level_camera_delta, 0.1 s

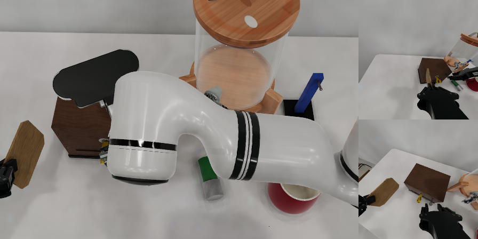R -80 612 251, -15 93 34, 92 0 39, 36. L -255 570 202, 27 67 69, 96 -20 -18, 4. Camera 768, 0 90 44, 100 0 0

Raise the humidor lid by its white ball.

R500501499500501500499 L497507504507497504496
